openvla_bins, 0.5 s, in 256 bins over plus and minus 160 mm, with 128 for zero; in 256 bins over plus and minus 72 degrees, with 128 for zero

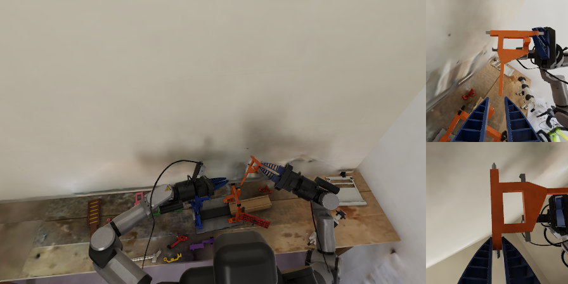R 214 104 952, -88 -46 14, -44 88 16, 12. L 53 178 1009, 93 -18 33, 37 26 -89, 20. Camera 1203, -3 -65 -76

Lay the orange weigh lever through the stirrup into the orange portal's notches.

125 132 134 125 120 132 0 146 123 132 126 127 137 53
